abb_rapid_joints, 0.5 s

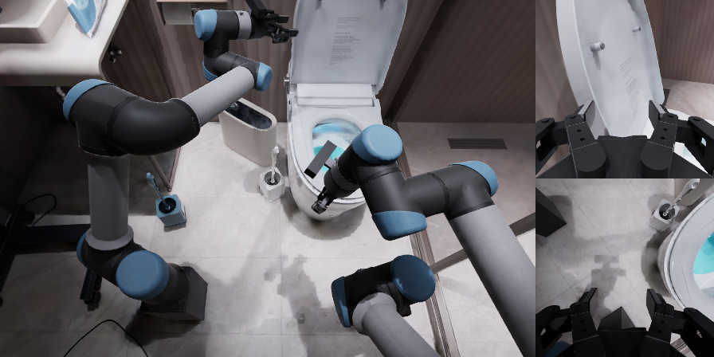R joints -162 -133 126 -93 -83 -37, 179 -118 609, 12 17 -98, 82 -57 0, 55. L joints -208 -57 75 -179 -124 17, 734 -37 732, 44 -86 -28, -90 -43 -9, 60. Camera -160 20 1291, 50 1 -86, 1 -100 0
T_ROB_R: MoveAbsJ [-162.4,-132.7,125.6,-92.6,-82.6,-37.1], vmax, fine, tool0;
T_ROB_R: g_MoveTo 54.6;
T_ROB_L: MoveAbsJ [-207.7,-57.1,75.5,-178.8,-123.8,16.7], vmax, fine, tool0;
T_ROB_L: g_MoveTo 60.1;

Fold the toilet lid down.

T_ROB_R: g_MoveTo 54.7;
T_ROB_L: MoveAbsJ [-206.2,-50.5,58.7,-170.5,-124.1,3.0], vmax, fine, tool0;
T_ROB_L: g_MoveTo 60.0;
